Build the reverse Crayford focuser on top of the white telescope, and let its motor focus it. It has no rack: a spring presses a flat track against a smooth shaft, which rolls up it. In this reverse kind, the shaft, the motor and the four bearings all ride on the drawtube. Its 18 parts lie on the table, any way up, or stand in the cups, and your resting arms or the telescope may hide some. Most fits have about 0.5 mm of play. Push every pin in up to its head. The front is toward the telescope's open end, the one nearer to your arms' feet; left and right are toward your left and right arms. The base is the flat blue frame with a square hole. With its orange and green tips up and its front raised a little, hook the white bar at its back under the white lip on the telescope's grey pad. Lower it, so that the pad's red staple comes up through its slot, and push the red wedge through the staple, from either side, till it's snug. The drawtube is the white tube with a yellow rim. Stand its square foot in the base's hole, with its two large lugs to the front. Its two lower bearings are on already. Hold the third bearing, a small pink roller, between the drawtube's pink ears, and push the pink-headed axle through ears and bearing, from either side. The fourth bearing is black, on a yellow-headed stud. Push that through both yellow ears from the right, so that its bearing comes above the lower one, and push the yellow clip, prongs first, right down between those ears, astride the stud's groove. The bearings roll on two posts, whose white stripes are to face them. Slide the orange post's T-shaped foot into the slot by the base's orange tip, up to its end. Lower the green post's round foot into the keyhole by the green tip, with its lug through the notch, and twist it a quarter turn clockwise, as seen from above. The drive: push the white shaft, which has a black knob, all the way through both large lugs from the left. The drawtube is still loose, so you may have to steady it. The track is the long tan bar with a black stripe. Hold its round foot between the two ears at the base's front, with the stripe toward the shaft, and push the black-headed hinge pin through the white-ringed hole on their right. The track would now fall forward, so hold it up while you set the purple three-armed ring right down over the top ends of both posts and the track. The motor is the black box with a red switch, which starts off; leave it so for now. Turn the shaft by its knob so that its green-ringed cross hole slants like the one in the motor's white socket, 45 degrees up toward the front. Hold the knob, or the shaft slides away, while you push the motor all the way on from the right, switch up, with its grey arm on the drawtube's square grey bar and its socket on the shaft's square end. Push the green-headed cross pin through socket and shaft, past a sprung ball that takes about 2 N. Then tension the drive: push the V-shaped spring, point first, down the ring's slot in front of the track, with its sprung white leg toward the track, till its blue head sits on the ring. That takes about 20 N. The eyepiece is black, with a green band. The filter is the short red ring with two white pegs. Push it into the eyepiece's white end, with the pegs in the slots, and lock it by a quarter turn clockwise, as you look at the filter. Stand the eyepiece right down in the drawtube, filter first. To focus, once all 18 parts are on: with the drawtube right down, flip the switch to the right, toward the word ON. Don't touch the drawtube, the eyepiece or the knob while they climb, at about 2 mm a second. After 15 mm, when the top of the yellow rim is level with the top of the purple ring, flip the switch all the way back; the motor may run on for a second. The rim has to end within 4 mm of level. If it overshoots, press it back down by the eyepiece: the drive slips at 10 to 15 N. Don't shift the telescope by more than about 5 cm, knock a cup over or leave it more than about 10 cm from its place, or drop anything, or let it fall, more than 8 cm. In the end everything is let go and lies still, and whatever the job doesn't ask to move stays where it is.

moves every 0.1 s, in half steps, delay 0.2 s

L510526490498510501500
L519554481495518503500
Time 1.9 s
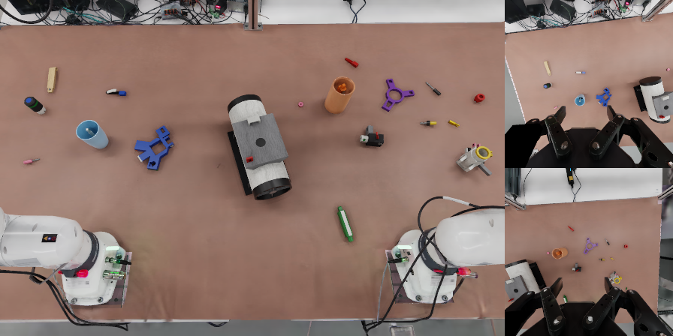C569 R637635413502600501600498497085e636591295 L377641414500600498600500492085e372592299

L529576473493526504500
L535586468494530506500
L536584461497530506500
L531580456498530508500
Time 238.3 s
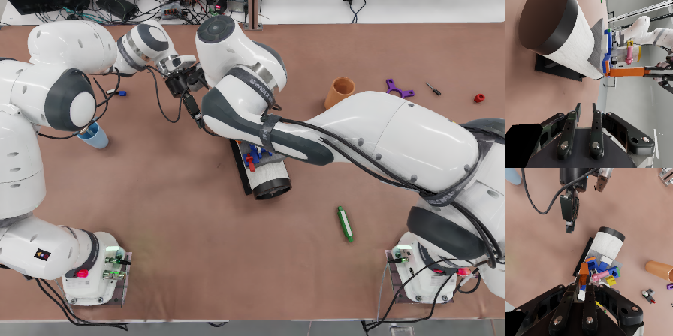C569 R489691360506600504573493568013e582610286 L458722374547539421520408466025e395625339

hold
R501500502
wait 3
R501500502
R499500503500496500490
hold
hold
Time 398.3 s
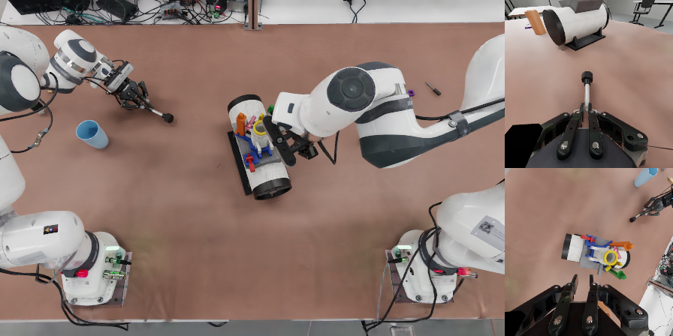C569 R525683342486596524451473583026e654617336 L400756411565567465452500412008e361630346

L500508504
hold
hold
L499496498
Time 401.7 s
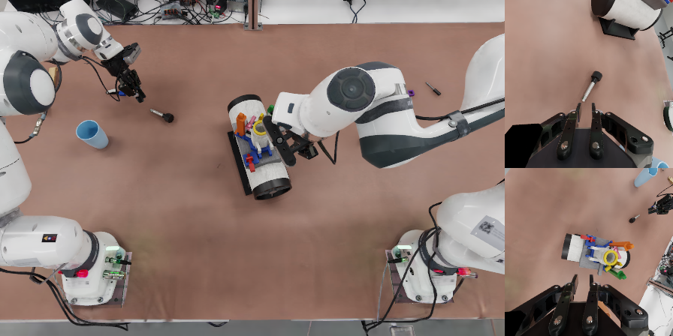C569 R525683342486596524451473583026e654617336 L395746416538583459504454411022e372625343

L507478483487470543500
L507480480489468542500
L508480477490468541500
L507482476493466542505
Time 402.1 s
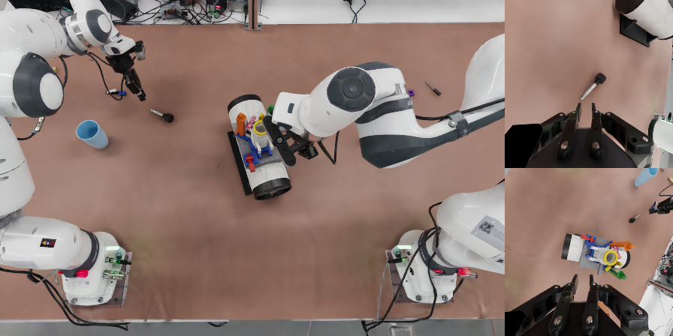C569 R525683342486596524451473583026e654617336 L397743416526587458532452419022e379623341

L507482476495466541505
L510482476499464541507
L511484478501464540500
L511484478504464541500e531468465
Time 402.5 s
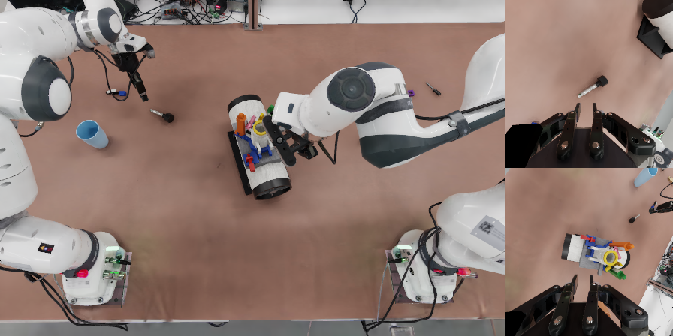C569 R525683342486596524451473583026e654617336 L399741414516589458553456428027e384621339

L511486478506464540500
L513486477507464539505
L515486476511462537505
L515486476513462536507
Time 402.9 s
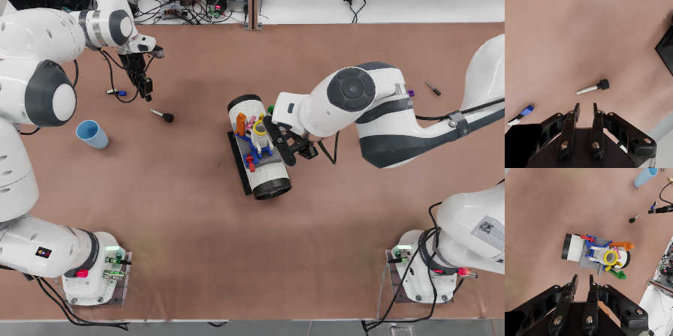C569 R525683342486596524451473583026e654617336 L402739412503592461576473442029e389618336

L515486476513462536500
L515486474514462535500
L515486476516462534500
L515488476519462531505
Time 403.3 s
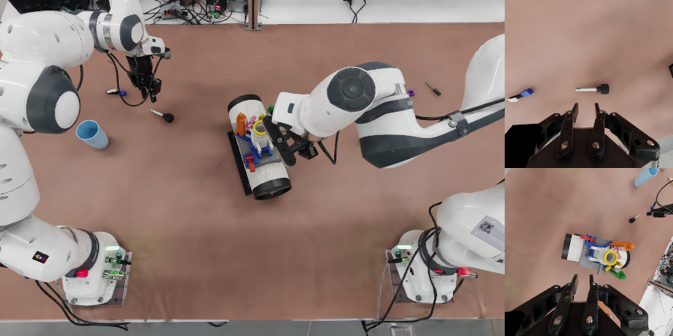C569 R525683342486596524451473583026e654617336 L405738410494594465589489456036e393615332

L515488476521460530505
L515490476522460529507
L515490474524460528500
L516490475525460525500
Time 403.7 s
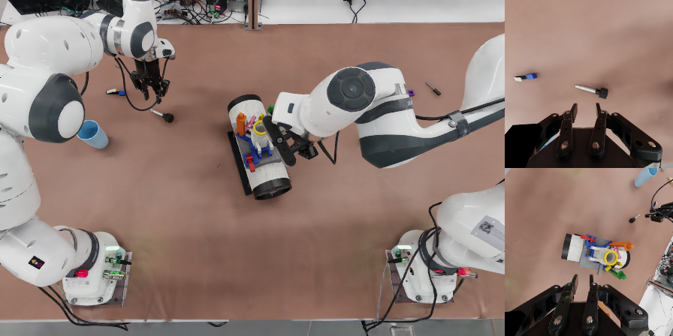C569 R525683342486596524451473583026e654617336 L409737408484595472597510478041e398612327

L516490475527460524500
L515492476527460522505
L514492475529460521505
L514494475530458518507
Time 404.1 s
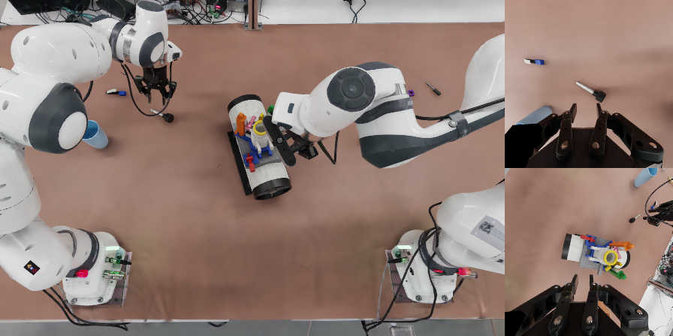C569 R525683342486596524451473583026e654617336 L414737406476595480597524501043e402610322

L514494475529458516500
L513496477530458513500
L511496478532460513500
L510498481532460510500
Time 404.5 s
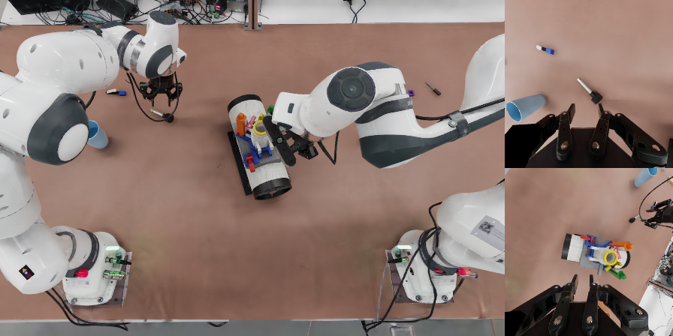C569 R525683342486596524451473583026e654617336 L417737404471595488592531524050e404608318

L511498478533458507500
L509500479534458504500
L507500480536458503500
L506502481535458502500
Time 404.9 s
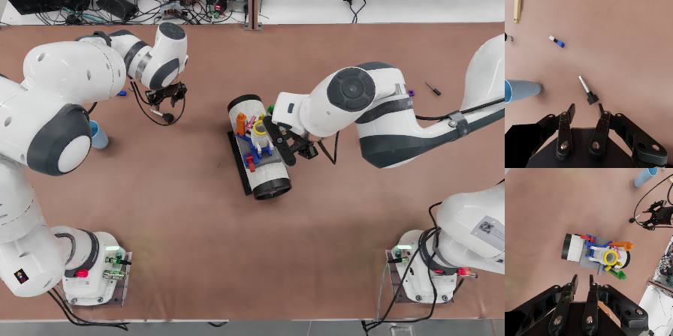C569 R525683342486596524451473583026e654617336 L420739403467595497582530548050e407607313

L506504481533458498500
L505504484532462496500
L501504486531464495500
L498502488525470496500e495486478
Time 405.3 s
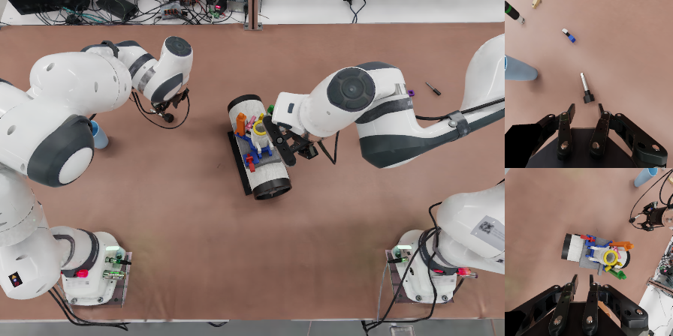C569 R525683342486596524451473583026e654617336 L423741401466594506569520570050e409606309

L496502488524472494500e496488480
L495502491523472492500
L497500490521474493500
L495496491515482494500
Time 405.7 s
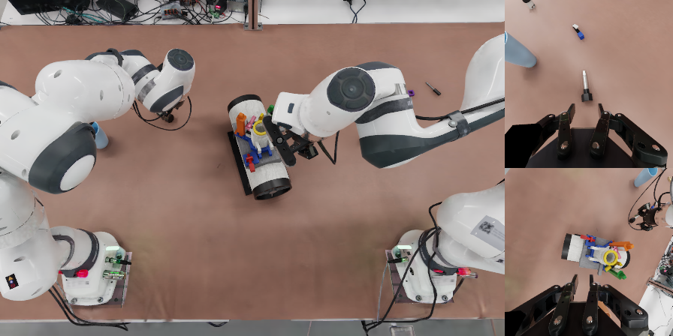C569 R525683342486596524451473583026e654617336 L424744400467593514555507583050e411606307

L494492492510490497500
L492490498505496497500
L490488498
L490488498
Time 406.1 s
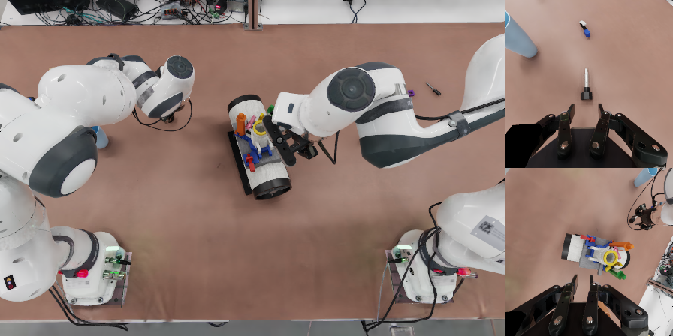C569 R525683342486596524451473583026e654617336 L425745399467593516549502587050e412605306

L490488498
L494490497
L497490495
L500494496
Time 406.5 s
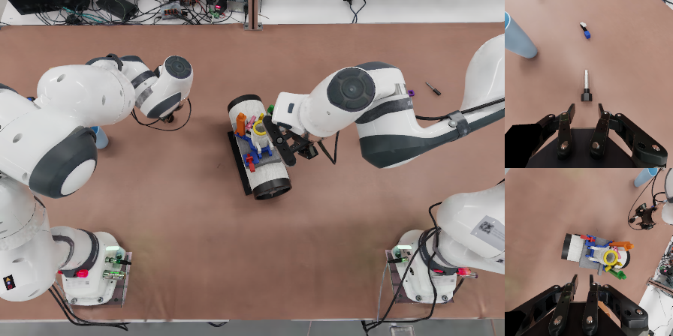C569 R525683342486596524451473583026e654617336 L424744400467593517549501587050e412605306

L501496497
hold
hold
hold
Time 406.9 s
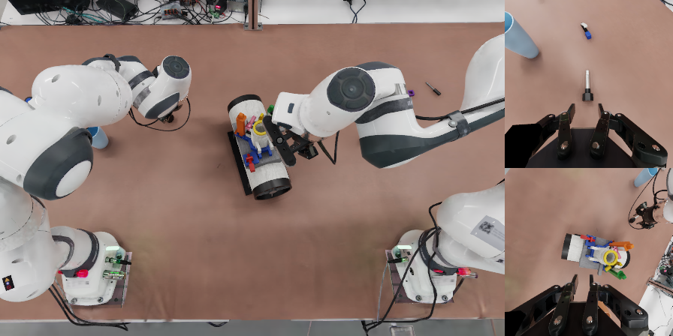C569 R525683342486596524451473583026e654617336 L424743399468593517549500587050e411604305

hold
L490524507
L483544511502498499500
L476558515
L475564518499498498500
L482558517
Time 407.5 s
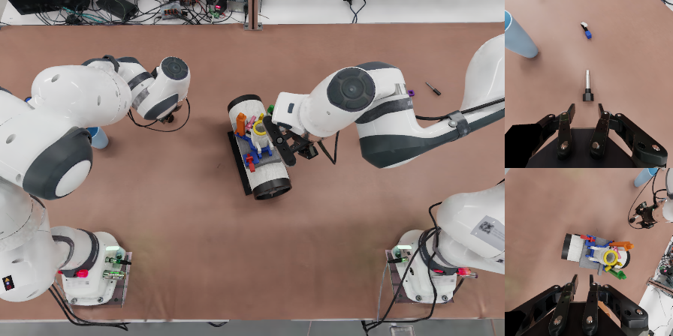C569 R525683342486596524451473583026e654617336 L422745399469593518549499587050e411605305

L491554516
L496548514
L499546514
L499544514
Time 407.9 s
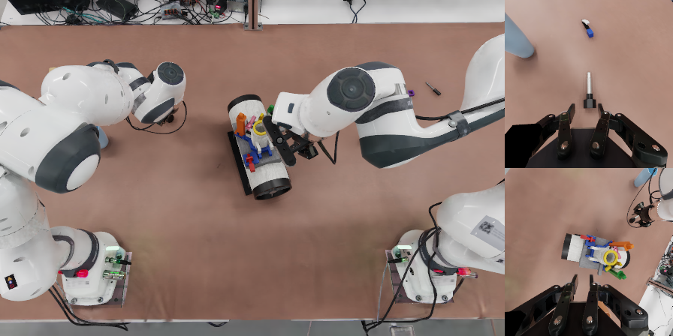C569 R525683342486596524451473583026e654617336 L419750400469593519548499588050e412607308

L499544514
L500542516
L500542516
L501538515
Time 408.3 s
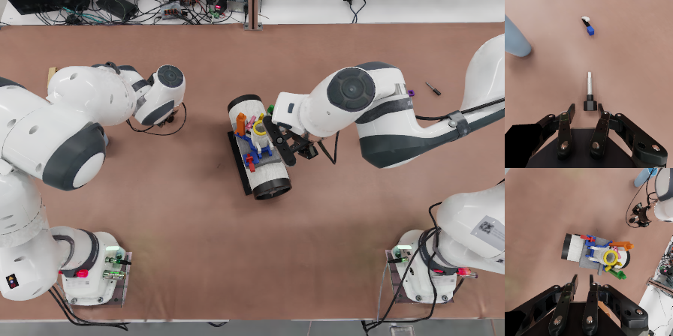C569 R525683342486596524451473583026e654617336 L418753400469593519548498588050e413608309

L502534517
L504530516
L506526515
L506524515
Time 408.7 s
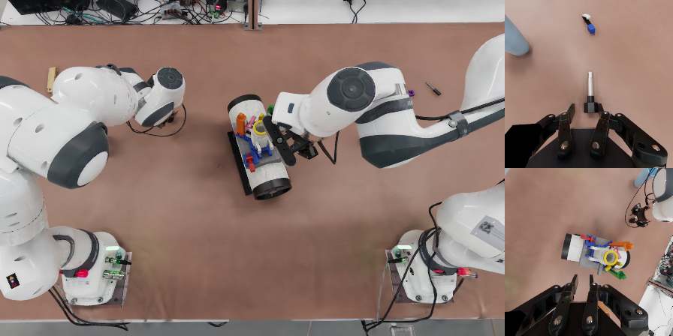C569 R525683342486596524451473583026e654617336 L418755400469593519548498588050e414609310

L506524515
L504522516
L502518512
L502510508
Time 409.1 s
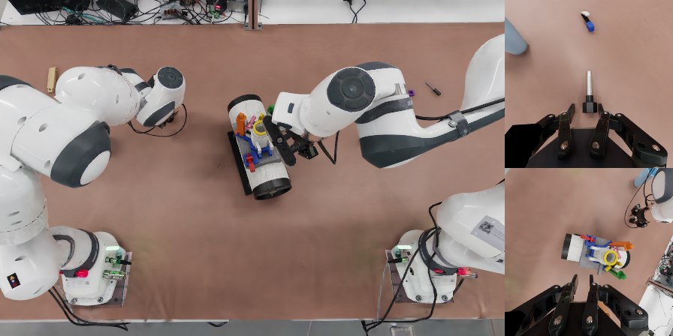C569 R525683342486596524451473583026e654617336 L418757401470594518548499588050e415611312

hold
L502496499
L500494496
L499494494
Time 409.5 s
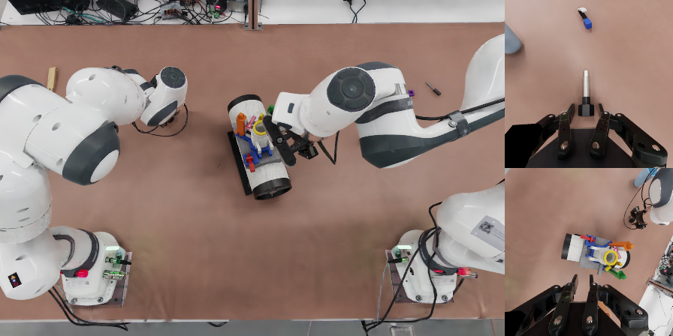C569 R525683342486596524451473583026e654617336 L418759403469593517548500588050e417613313

L499494494
L499494494
L499494494
L499494494
L499494494
L499494494
L499494494
L499494494
L499494494
L497496495
L498498496
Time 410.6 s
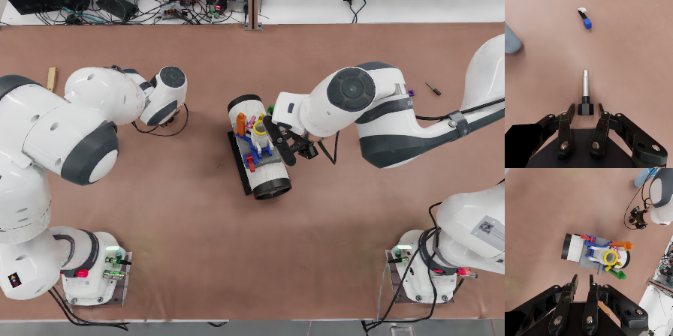C569 R525683342486596524451473583026e654617336 L419758403469594517548499588050e416613313

hold
hold
L499500503499500503460
L501500502499500503460
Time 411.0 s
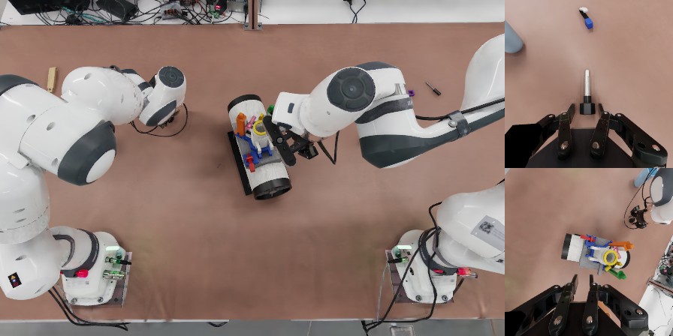C569 R525683342486596524451473583026e654617336 L418758402470594517548499588050e416612313

L501500502499500503460
L501500502499500503465
L499500503498500501468
L499500503500500500468
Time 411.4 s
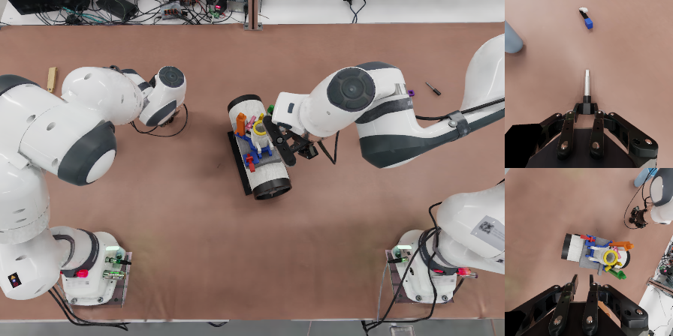C569 R525683342486596524451473583026e654617336 L418758402470594517548500588032e416612313

L500500504500500500468
L500500504
L500500504
L500500504
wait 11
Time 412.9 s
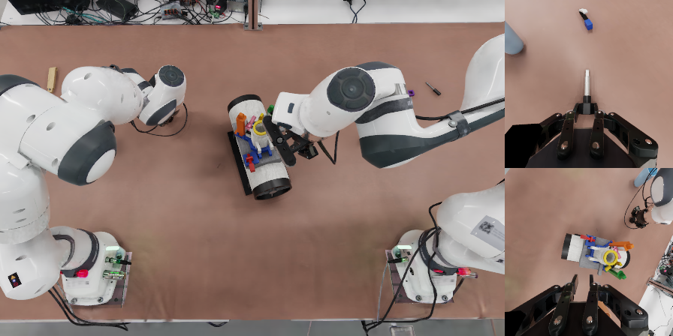C569 R525683342486596524451473583026e654617336 L418757402469594517548500588032e415612313

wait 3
R497510481503514501500 L499474498
R494518460503530501500 L498444496497504499490
R489526433504538500500 L491420487489512497490
R482530416506540499500 L483402477483520493490
R479526418508536498500 L479402470482522492490
R480526416508536498500 L477404462480524488490
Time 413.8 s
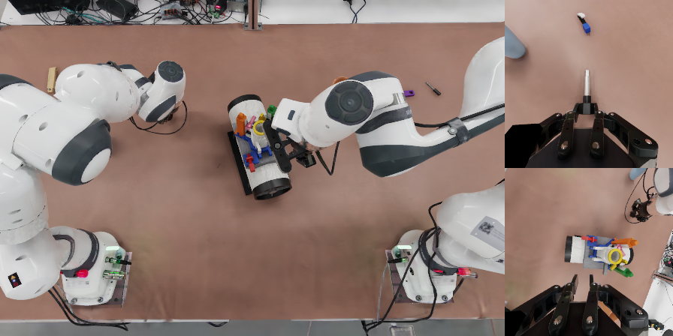C569 R525686337488596525462472588026e652616335 L418753403470594515551503586032e413609312

R481526413506536499500 L475412454477528487490
R482522419504534498500 L480426450480526488490
R482524424504538498500 L487424441478530485490
R480524429504544500500 L491420437476534481490
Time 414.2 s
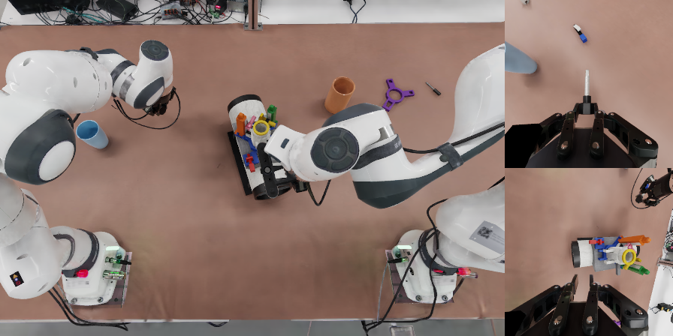C569 R523691323493595531480469593026e644609330 L415739400475597508563510577032e401601307

R482518450503534501500 L496438446482526483490
R483510473502522499500 L498436442482528480490
R484502491499512498500 L500434436480532479490
R485498497497508499500 L505430429478536476490
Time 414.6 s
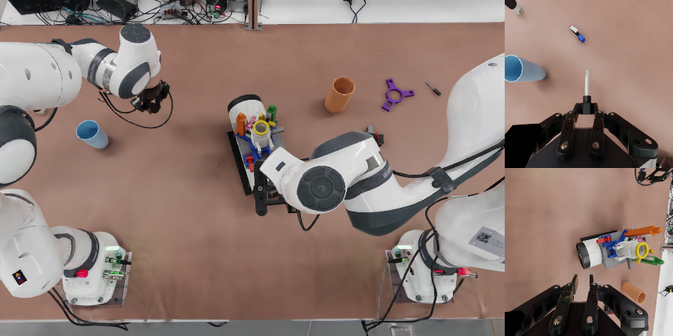C569 R523694314498594534495466594026e637605325 L413729395482598501575513565032e391595303

R484496495496506500500 L506426426479538473490
R485494492496504500500 L510426426479540470490
R485494492 L513430423481540469490
R488496495 L517436423485540467490
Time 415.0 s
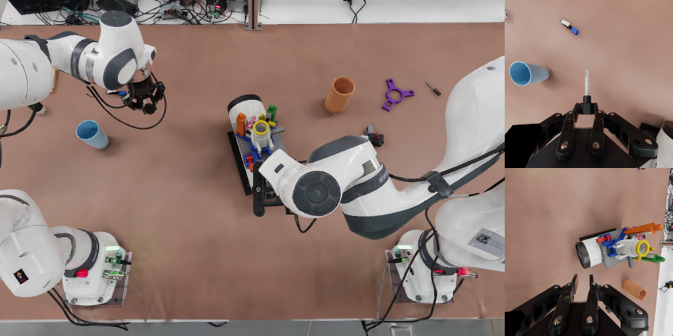C569 R522694315499594533498467594026e636603323 L413719388492599491588511547032e382592297

R494498497 L520442423487540466490
L525448423488540465490
L526454425488540465490
L530458425491540466490
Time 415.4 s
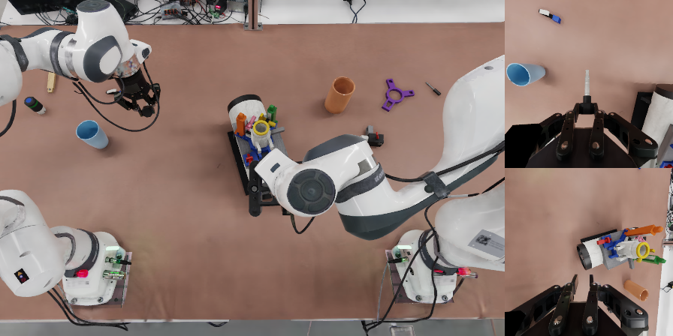C569 R521693314499594533498467594026e634603322 L416711380503599484596502528032e374590292

L534462427493538465490
L542466425495538464490
L546470425494538463490
L553474426495538462490
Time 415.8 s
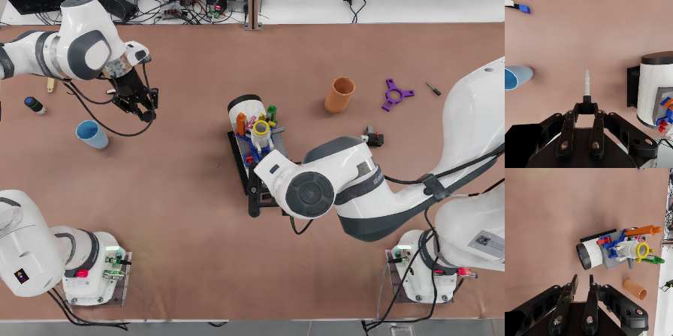C569 R521694314500594534498466594026e634602321 L421704370516596476599485505032e368589287

L556476427497536461490
L561482428499536460490
L564484429501536459490e468502479
L567488430503534460490e473502483
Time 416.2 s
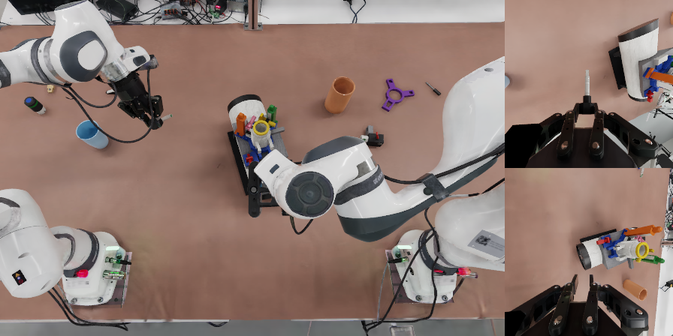C569 R521694314500594534498466594026e634602321 L428701363527592471594469487032e364589285

L571492433503534460490
L574496435506532460490
L581500439508532460490
L585506443511530460490
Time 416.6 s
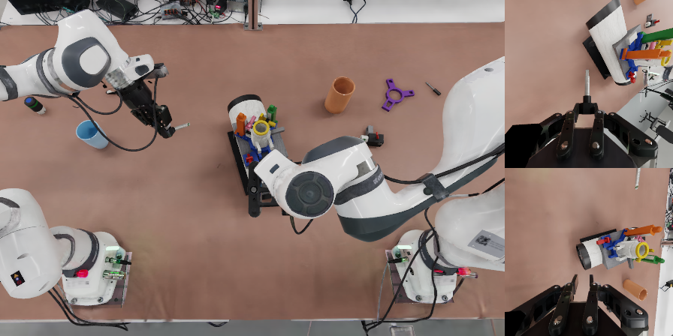C569 R521694314500594534499466594026e634602321 L440699354540584464579448467032e363589284

L588510448513528461490
L560512463510518472490
L560520468509516475490
L565524472510516472490
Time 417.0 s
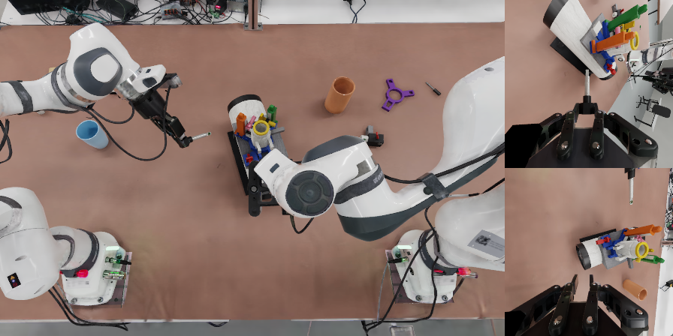C569 R521694314500594534498466594026e634602321 L453699346550577460560436452032e364589285

L557526479508514477490
L564536479511514478490
L566540483512514480490
L565540486512514480490
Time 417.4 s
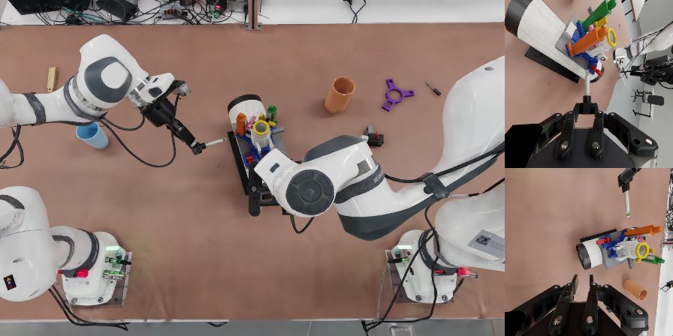C569 R521694314500594533498467594026e634602321 L461699342557570458546430445032e366589286

L558540489510512485490
L548536497510508490490
L540530503508506494490
L532526505506504494490
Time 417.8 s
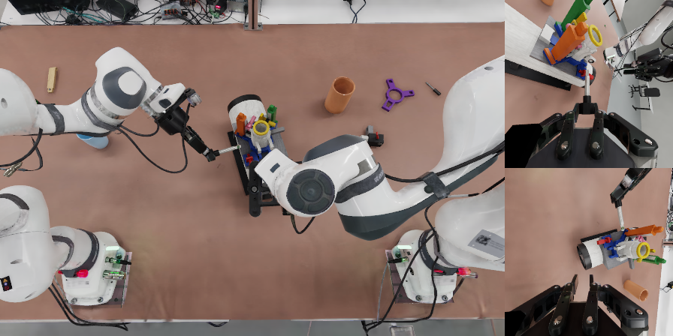C569 R521694314500595533498467595026e634602322 L472702337563564456530428438032e373589289

L528524505504502495490
L522522504505502497490
L521522500504502498490
L521520500504502498490
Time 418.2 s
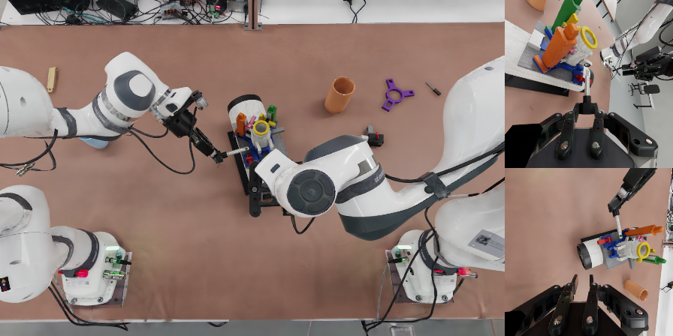C569 R521694314500595533498467594026e635602322 L476703337565563456525429435032e377590290

L521520500503500496490
L516520500
L510520502
L505518502
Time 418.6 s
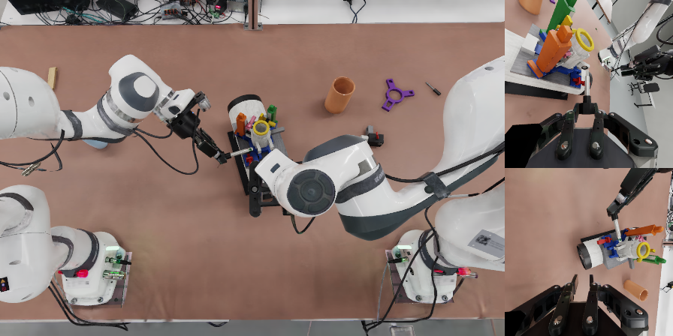C569 R521694314500595533498467594026e635602322 L479704337566561457522429433032e379590290

L504516503
L504516503
L503514501
L502512504
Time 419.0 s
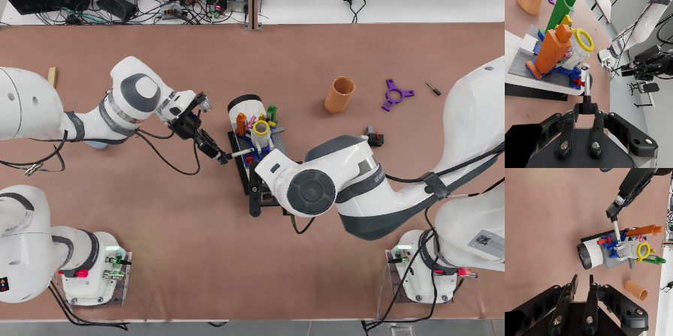C569 R521694314500595533498467594026e635602322 L479705337566561457521429433032e380590291

L500508504
L500504504
hold
hold
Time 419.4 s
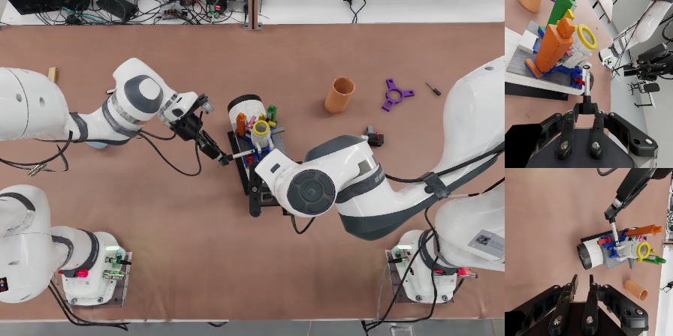C569 R521694314500595533498467594026e635602322 L480706337566562457522429433032e382590291

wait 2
L499496498
L499496498
L499496498
L499496498
L499496498
L502496499498502501490
L502496499
L504498500
L504500498499502503490
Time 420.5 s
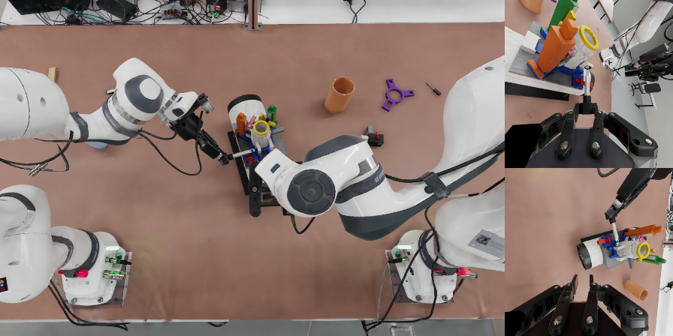C569 R521694314500595533498467594026e635602322 L480706337566562457523429433032e382590291

L504500498
L504502500
L504504500
L504504500
